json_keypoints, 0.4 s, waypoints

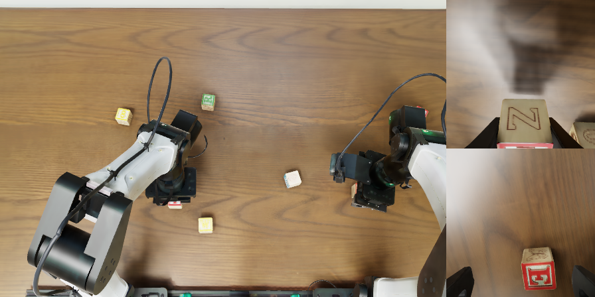R 240 -257 69, -4 20 -98, 97 -23 -9, 69. L 221 143 40, -22 2 -98, 2 -100 -2, 30. Camera 38 36 920, 33 0 -95, 0 -100 0
{"right": {"points": [245.1, -280.9, 186.7, 196.6, -247.3, 73.1, 283.1, -267.5, 65.2]}, "left": {"points": [247.3, 140.8, 157.2, 221.6, 117.9, 39.6, 220.4, 167.8, 40.7]}}

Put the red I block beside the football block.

{"right": {"points": [244.6, -296.7, 188.4, 199.1, -269.8, 71.6, 288.6, -282.6, 68.8]}, "left": {"points": [245.5, 138.7, 157.4, 219.3, 119.8, 40.1, 218.3, 159.5, 40.6]}}
